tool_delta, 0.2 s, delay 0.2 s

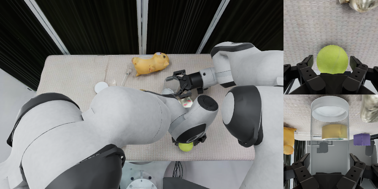R 143 747 349, -94 30 -14, 14 -1 -99, 78. L 215 811 86, 0 96 -28, 100 0 0, 77. Camera 848, 1 92 38, 100 -1 0

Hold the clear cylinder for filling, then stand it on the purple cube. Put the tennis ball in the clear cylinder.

R500503500501501499496 L501501506499499500496
